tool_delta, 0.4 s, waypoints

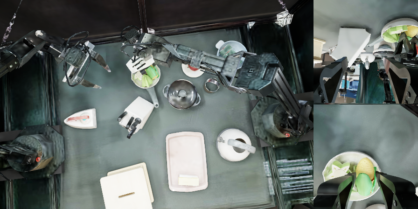R -36 781 259, 1 100 0, 81 -1 58, 37. L -191 682 189, 73 56 -39, 46 3 89, 61. Camera 820, -1 99 14, 100 1 0

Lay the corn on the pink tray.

R500499499501500500495 L500500500500500501501
